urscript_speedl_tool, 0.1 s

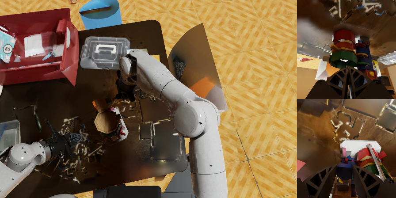R -141 980 423, -31 95 -6, 44 9 -89, 25. L -298 979 232, 54 70 46, -65 -1 76, 3. Camera 1194, -1 92 38, 100 1 0

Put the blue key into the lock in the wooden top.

speedl(in_tool([-0.003, 0.007, -0.031, -0.02, 0.00, -0.05]), a=5) # right
rq_move(255) # right
speedl(in_tool([0.000, 0.000, 0.000, 0.00, 0.00, 0.00]), a=5) # left
rq_move(244) # left
